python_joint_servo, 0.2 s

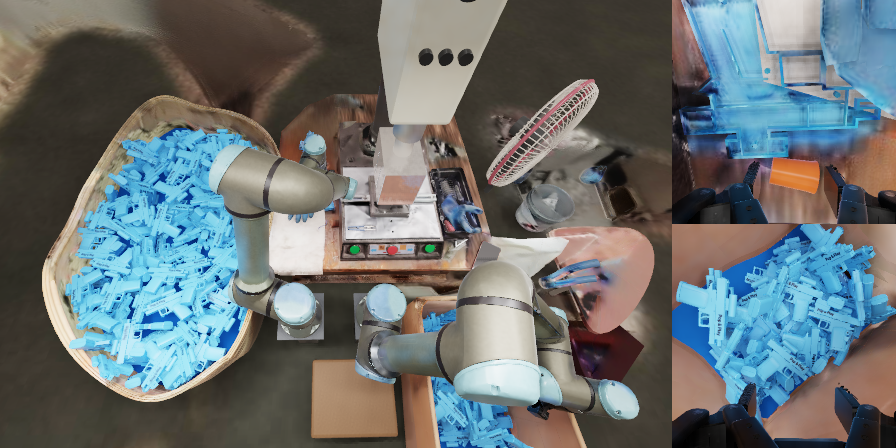R joints -193 -108 -117 -46 90 29, -244 -601 33, 0 0 -100, 75 -66 0, 67. L joints 69 -68 119 -153 -87 -18, 575 82 19, 21 0 -98, 3 100 0, 55. Camera -191 32 1082, 46 -2 -89, -1 -100 2
right.servo_j([-3.370, -1.883, -2.043, -0.796, 1.563, 0.506])
right.gripper.move(0.067)
left.servo_j([1.207, -1.188, 2.076, -2.673, -1.512, -0.308])
left.gripper.move(0.055)

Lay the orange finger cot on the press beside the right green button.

left.servo_j([1.208, -1.188, 2.075, -2.671, -1.513, -0.308])
left.gripper.move(0.014)
